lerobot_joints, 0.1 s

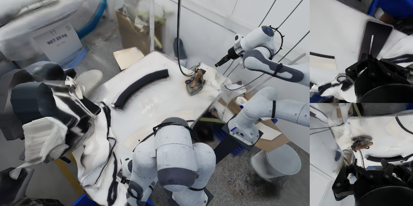R joints -3 -62 -8 -161 -3 126 -9, 347 -360 377, 46 1 -89, -2 100 0, 88. L joints 15 7 31 -172 29 196 -11, 296 522 29, 25 14 -96, -44 90 2, 2. Camera 17 525 1139, 42 -38 -83, -67 -74 0
{"right_j1.pos": -2.6, "right_j2.pos": -62.2, "right_j3.pos": -8.1, "right_j4.pos": -161.2, "right_j5.pos": -3.2, "right_j6.pos": 126.4, "right_j7.pos": -9.2, "right_grip.pos": 100, "left_j1.pos": 14.6, "left_j2.pos": 7.0, "left_j3.pos": 30.8, "left_j4.pos": -171.5, "left_j5.pos": 28.6, "left_j6.pos": 196.1, "left_j7.pos": -11.1, "left_grip.pos": 3}

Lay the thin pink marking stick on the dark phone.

{"right_j1.pos": -2.6, "right_j2.pos": -62.2, "right_j3.pos": -8.1, "right_j4.pos": -161.2, "right_j5.pos": -3.2, "right_j6.pos": 126.4, "right_j7.pos": -9.2, "right_grip.pos": 100, "left_j1.pos": 15.4, "left_j2.pos": 6.2, "left_j3.pos": 30.3, "left_j4.pos": -172.6, "left_j5.pos": 29.9, "left_j6.pos": 196.5, "left_j7.pos": -12.3, "left_grip.pos": 0}
